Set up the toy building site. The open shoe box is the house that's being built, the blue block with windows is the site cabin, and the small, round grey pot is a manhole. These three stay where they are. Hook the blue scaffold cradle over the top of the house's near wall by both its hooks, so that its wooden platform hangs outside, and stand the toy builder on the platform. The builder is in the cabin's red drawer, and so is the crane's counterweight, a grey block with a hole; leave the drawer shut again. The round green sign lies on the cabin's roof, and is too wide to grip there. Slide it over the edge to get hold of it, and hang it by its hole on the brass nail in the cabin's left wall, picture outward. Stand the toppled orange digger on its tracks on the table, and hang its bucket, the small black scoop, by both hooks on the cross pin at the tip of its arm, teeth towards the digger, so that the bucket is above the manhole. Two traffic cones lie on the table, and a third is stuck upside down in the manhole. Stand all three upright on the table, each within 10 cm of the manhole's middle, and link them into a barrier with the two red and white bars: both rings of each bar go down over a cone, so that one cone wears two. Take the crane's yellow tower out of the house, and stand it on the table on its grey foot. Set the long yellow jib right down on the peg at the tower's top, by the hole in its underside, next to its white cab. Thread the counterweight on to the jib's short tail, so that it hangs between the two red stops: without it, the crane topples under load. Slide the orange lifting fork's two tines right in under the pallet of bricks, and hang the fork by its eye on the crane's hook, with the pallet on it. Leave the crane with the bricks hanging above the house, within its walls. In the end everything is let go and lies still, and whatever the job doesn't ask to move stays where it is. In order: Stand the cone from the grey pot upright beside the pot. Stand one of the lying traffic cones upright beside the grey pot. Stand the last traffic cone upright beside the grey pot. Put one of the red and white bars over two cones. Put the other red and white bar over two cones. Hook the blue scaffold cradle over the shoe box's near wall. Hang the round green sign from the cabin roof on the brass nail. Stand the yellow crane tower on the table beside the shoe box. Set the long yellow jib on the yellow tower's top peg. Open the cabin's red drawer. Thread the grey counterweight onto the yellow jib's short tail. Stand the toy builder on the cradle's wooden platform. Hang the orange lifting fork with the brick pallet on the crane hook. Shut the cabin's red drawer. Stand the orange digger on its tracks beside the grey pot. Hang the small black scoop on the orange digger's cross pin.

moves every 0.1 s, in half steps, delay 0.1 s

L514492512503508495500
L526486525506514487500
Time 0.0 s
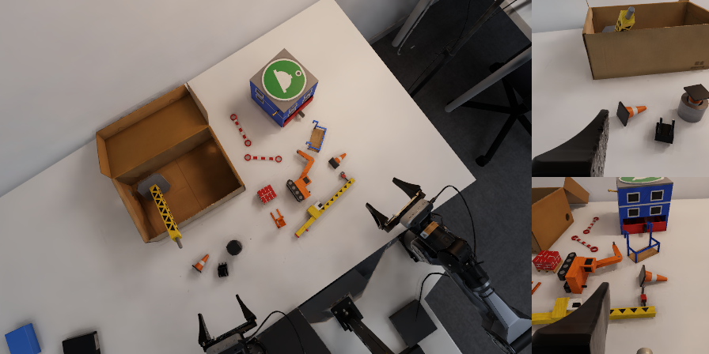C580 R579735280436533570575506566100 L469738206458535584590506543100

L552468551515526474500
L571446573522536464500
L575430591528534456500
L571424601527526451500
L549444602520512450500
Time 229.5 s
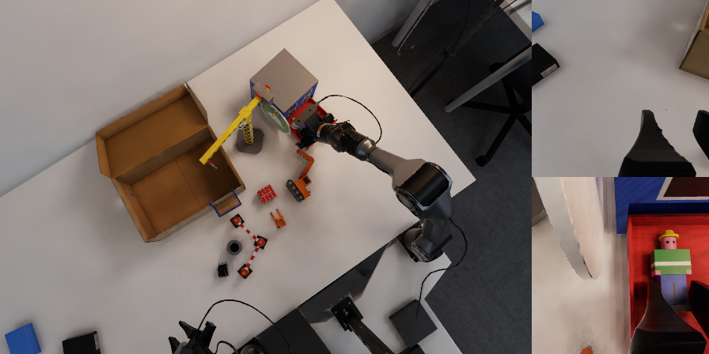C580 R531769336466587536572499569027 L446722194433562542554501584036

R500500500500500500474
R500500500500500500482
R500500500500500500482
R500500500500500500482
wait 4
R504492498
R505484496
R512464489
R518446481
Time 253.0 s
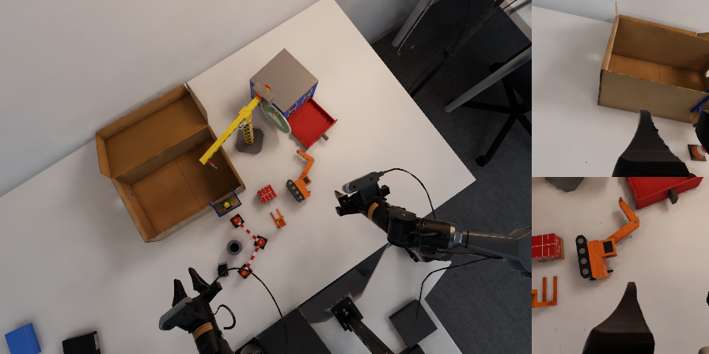C580 R553733281472584547591507542059 L449719224452551571576484563040

R400552423512498486507 L477528333461452500500
R405552420516498491507 L486526362468458497500
R406552418518498495500 L493524391475466497500
R407550421516500501505 L497514437484480499500
R407546423517500504500 L498510467490490498500
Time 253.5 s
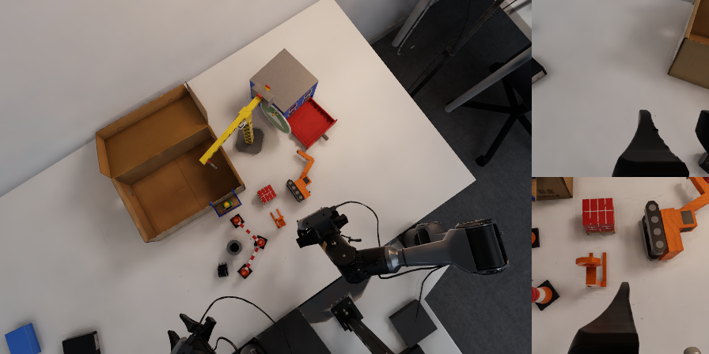C580 R530745262473582550588500547070 L446721197435561545556499583040

R428536443514502505500 L497506483494494498500
R446528462512504504500 L497504491
R475516487509504501500 L497502493
R495508504508504498500 L497502493
R505502511508504496500 L497502493
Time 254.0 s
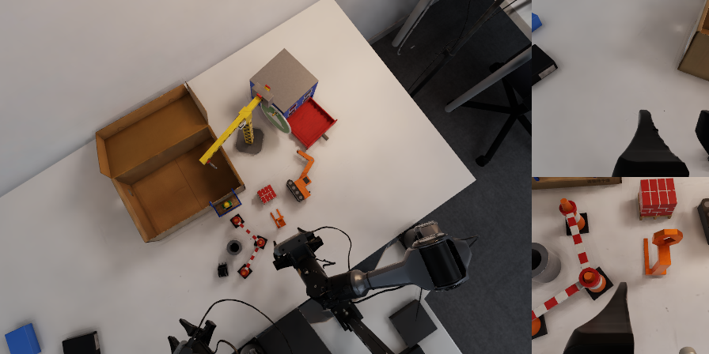C580 R516751250469579553588503548072 L446722195433562542554501584040

R508502513506504495500
R508502513506502495500
R509504511506502495500
R509504508505502496500
R507504507
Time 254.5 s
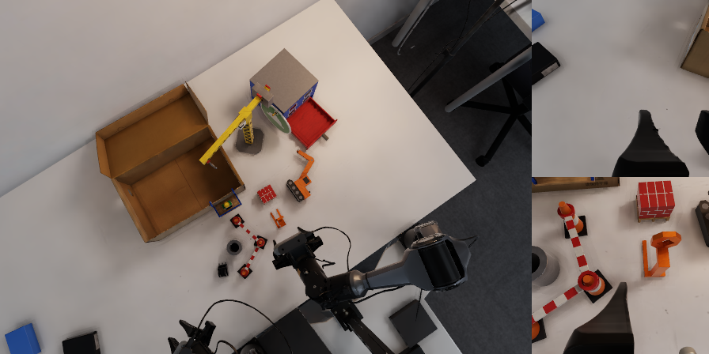C580 R516751251470578555589502546072 L445723194433562541553502585040

R504502505
R503502502
R503502502
R503502502
hold
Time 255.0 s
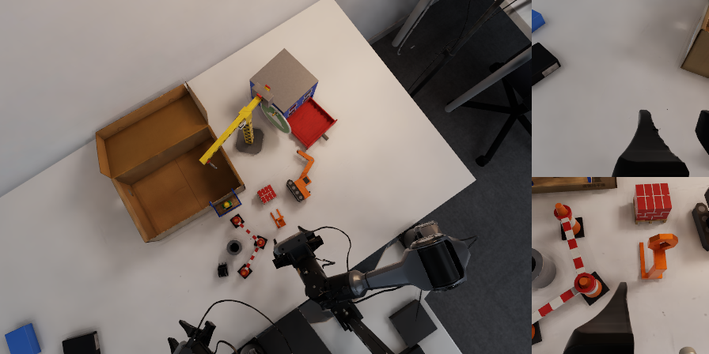C580 R516751251470578556589500546072 L445722194433562541553502585040

hold
hold
hold
hold
R497508505500500500475
R492518512500500500475
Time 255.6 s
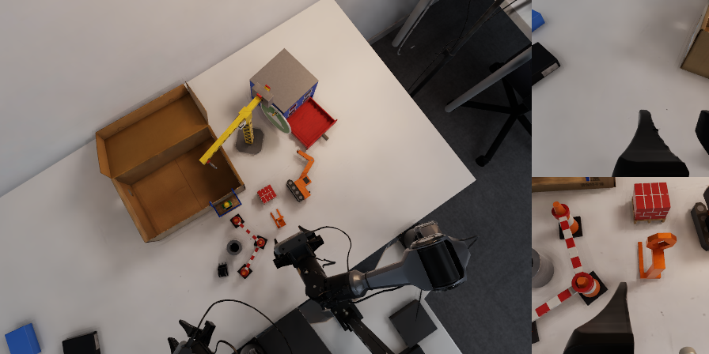C580 R516751252471578556589500546066 L445722194433562541553502585040

R487530523500500500474
R483536525497500501486
R484530520497500501493
R484526516
R486522513
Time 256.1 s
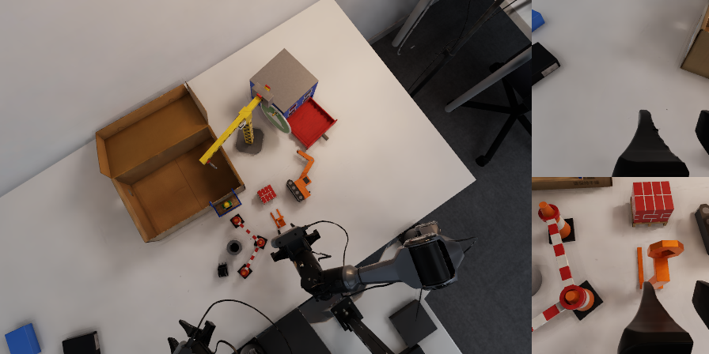C580 R515756256472578557589498546035 L445722194433562541553502585040

R488520511
R489520509
R489518509
R489516509
R492516509
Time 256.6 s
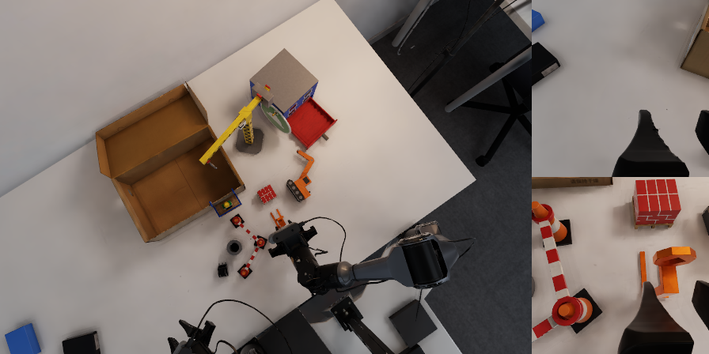C580 R513760258472578557589498546034 L445722194433562541553502585040

R491514506
R493510503
R494506501
R496504499498500503487
R496504499496500502487
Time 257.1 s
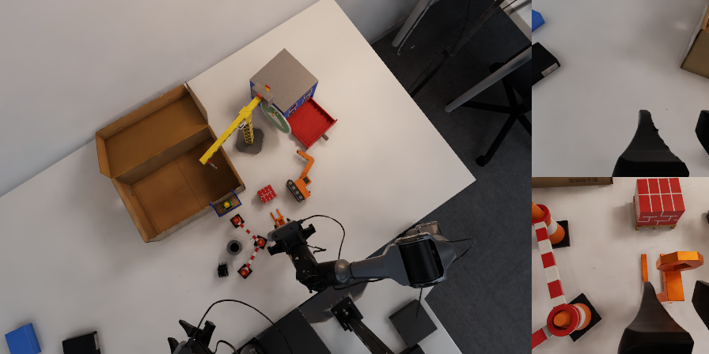C580 R513762259472578557589498546031 L445722194433562541553502585040

R496504499496500502494
R497502498
hold
hold
R500502500500500500478
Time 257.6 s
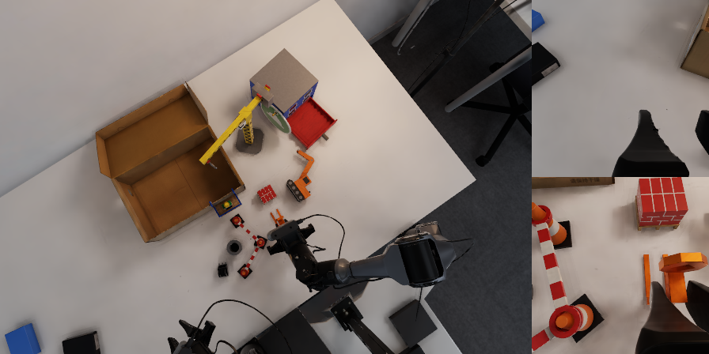C580 R512762259471578556589500546022 L445722194433562541553502585040

R500500500500500500478
R500500500500500500490
R500500500500500500489
R500500500500500500490
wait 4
R498500510500498500490
R497500522500494500490
R493500539500492500490
R490498546500492500490
